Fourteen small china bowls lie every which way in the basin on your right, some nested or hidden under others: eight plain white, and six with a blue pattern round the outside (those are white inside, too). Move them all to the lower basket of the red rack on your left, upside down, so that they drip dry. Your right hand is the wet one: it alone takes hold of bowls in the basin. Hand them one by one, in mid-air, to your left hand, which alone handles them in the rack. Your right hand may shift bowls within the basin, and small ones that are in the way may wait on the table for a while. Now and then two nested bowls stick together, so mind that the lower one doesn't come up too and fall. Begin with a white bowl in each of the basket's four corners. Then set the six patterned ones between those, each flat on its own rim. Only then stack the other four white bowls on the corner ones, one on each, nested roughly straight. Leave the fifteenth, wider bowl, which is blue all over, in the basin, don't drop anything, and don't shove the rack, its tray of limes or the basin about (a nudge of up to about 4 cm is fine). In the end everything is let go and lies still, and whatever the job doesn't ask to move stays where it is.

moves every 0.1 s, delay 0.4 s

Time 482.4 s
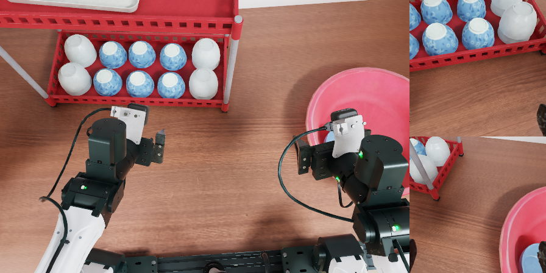C571 R556664313480557579597501524096 L463681323518564575597501476096

L505503500499504500500
L504503500499503500500
L503503501
L502502501
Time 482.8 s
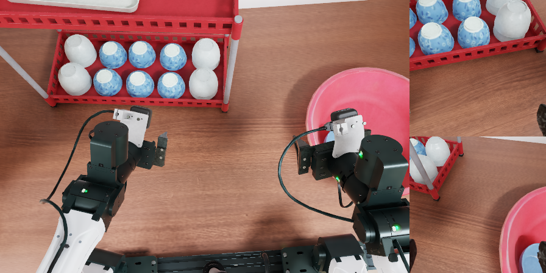C571 R556664313480557579597501524096 L464682322519564574597501474096

L501502501
hold
hold
hold
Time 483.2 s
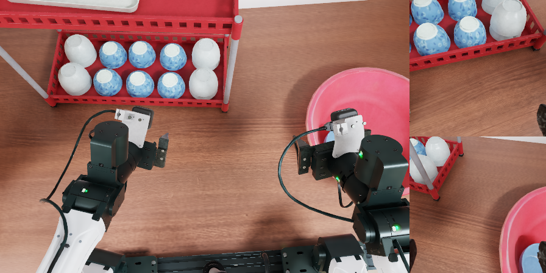C571 R556664313480557579597501524096 L464682321521564574596501472096

hold
hold
hold
hold
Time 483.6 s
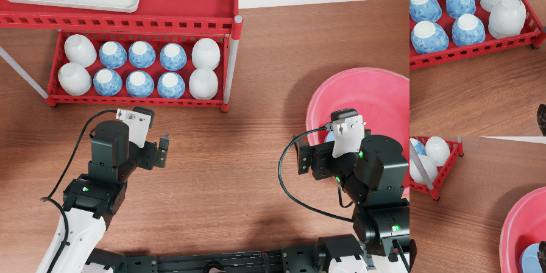C571 R556664313480557579597501524096 L465683321522565573596501471096

hold
hold
hold
hold
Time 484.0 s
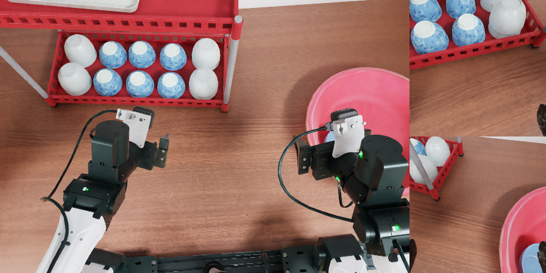C571 R556664313480557579597501524096 L465683321522565573596501471096

hold
hold
hold
hold
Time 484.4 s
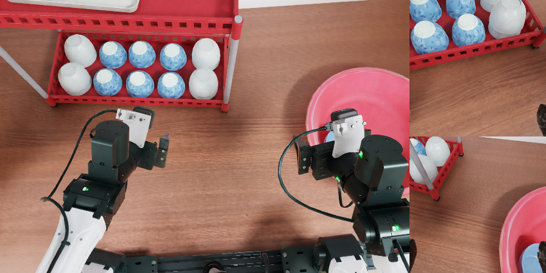C571 R556664313480557579597501524096 L465683321522565573596501471096

done
